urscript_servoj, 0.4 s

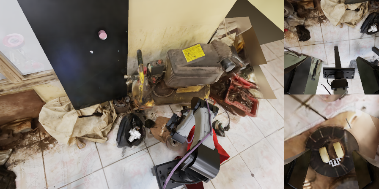R joints -42 202 81 75 5 4, 239 -458 40, 46 -52 -72, -75 -66 0, 80. L joints 11 86 111 -87 5 9, 281 277 768, 47 1 -88, 2 -100 0, 87. Camera 54 -5 1014, 42 -25 -87, -26 -95 14
servoj([-0.7325, 3.5314, 1.4108, 1.3174, 0.0844, 0.0780]) # right
rq_move(21) # right
servoj([0.1974, 1.5089, 1.9388, -1.5147, 0.0849, 0.1537]) # left
rq_move(0) # left

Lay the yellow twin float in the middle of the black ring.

servoj([-0.7085, 3.3629, 1.2406, 1.3723, 0.0887, 0.0780]) # right
rq_move(20) # right
